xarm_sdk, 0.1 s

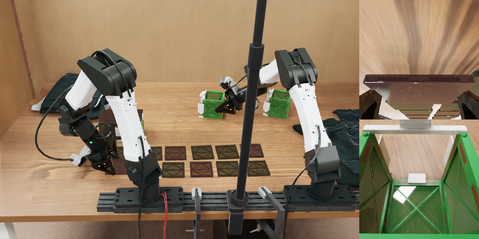R 501 -4 42, 19 82 -55, 98 -22 0, 78. L 164 374 21, 1 -48 -88, 100 0 1, 74. Camera -862 171 862, 84 -1 -54, -1 -100 0
right.set_servo_cartesian([501.2, -3.9, 42.2, 179.6, -56.8, 77.6])
right.set_gripper_position(718)
left.set_servo_cartesian([163.6, 373.6, 21.0, 179.2, 28.4, 89.5])
left.set_gripper_position(685)

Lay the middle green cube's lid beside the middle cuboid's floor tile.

right.set_servo_cartesian([511.6, -6.2, 43.3, 179.0, -57.9, 77.2])
right.set_gripper_position(616)
left.set_servo_cartesian([157.0, 368.0, 16.9, 180.0, 29.2, 90.6])
left.set_gripper_position(632)
